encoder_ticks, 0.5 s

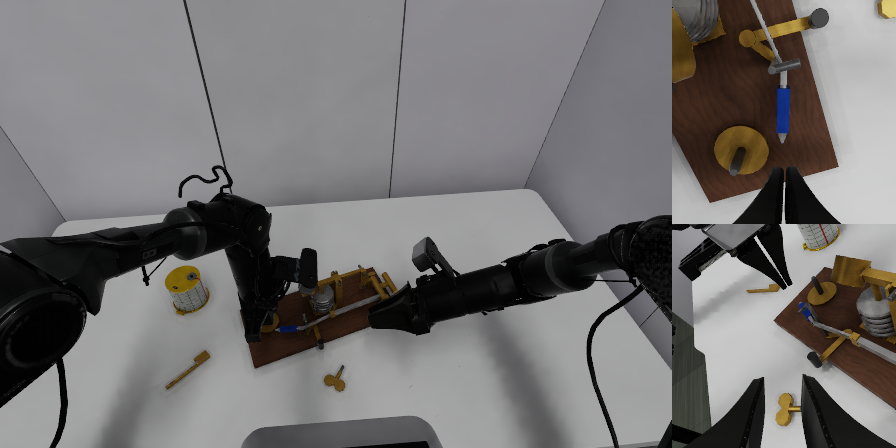R joints 2 111 -45 82 64 -113, 295 -93 126, 8 90 -42, 81 -30 -50, 19. L joints -34 117 -84 1 61 58, 333 85 82, -1 -2 -100, -100 4 1, 0. Camera -36 -13 635, 73 -4 -69, -7 -100 -1
2067,3307,1536,2985,2777,760,19,1657,3375,1089,2054,2743,2713,0

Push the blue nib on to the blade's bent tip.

2067,3307,1536,2985,2777,760,18,1669,3394,1130,2065,2684,2712,0
